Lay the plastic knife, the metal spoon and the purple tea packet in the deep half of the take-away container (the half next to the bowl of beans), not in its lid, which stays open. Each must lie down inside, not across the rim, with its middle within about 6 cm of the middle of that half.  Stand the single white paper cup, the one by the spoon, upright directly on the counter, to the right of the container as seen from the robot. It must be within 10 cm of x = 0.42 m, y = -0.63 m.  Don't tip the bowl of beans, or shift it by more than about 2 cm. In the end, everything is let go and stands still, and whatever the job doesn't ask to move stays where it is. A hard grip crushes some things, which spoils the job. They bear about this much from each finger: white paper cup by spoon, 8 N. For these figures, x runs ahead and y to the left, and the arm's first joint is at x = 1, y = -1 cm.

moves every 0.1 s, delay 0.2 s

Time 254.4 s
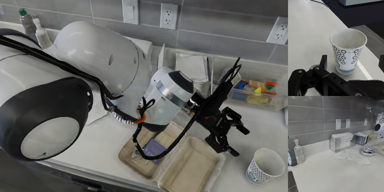C549 R578652335577534446442502419089e456556307

R496499498498503502500
R498499500
hold
R502499501
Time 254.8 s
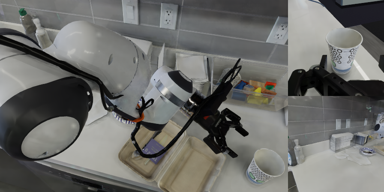C549 R576652333575534444440500420089e456555308

R503499501
R503500500
R502501500
R501502500
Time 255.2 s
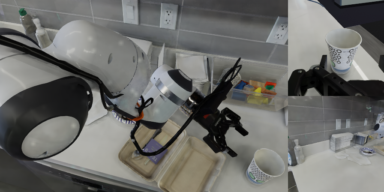C549 R576651334575534443439499421089e456555308

R501502501
R501502501
R501502501
R501502501
R501502501
R501502501
R501502501
R501502501
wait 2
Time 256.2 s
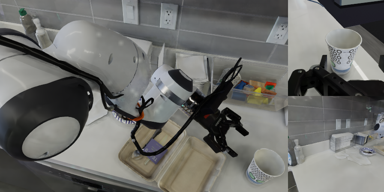C549 R576651333574534443439499421089e456556308

hold
hold
hold
hold
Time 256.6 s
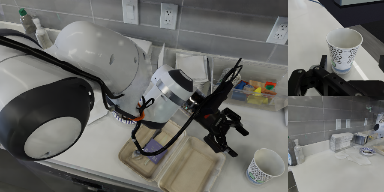C549 R576652334574534443439499421089e457556308

done
